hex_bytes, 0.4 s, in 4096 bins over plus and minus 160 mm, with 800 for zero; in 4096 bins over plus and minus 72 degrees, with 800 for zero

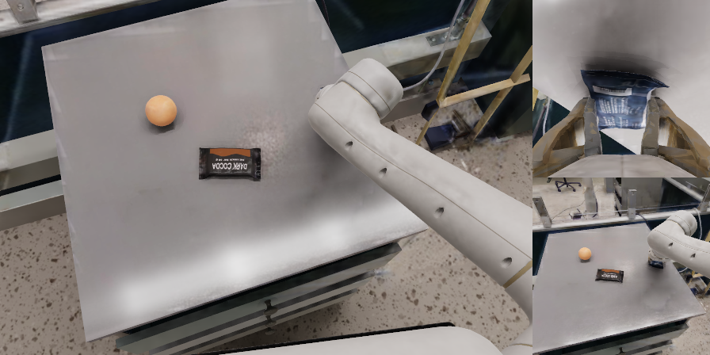R 130 727 462, 5 86 51, -100 0 9, 49. Camera 740, -1 91 40, 100 1 0

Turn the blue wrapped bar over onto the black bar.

77E8256F87FC7FC814F6C
